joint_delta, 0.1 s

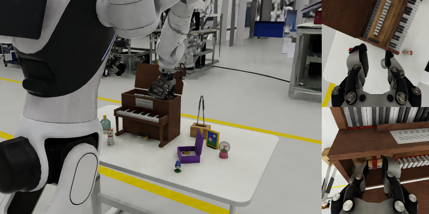R joints 29 -87 -62 -85 -93 -20 -19, 454 -67 171, 13 18 -98, -3 98 17, 26. L joints 35 -28 -33 -111 23 -24 -48, 421 151 283, 29 -58 -77, -92 -40 -4, 34. Camera -658 -730 565, 81 50 -31, 52 -85 0

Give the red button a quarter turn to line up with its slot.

R496498499503498501501498 L500500500500500500500499
